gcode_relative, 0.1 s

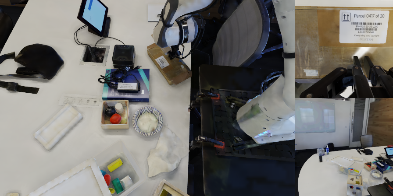R 323 -408 68, 0 0 -100, 55 -84 0, 13. Camera 407 298 914, 3 -45 -89, -100 -7 0

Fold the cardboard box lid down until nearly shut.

G91 G1 X0.2 Y0.5 Z-0.3 A0.0 B0.0 C0.0 S13.3
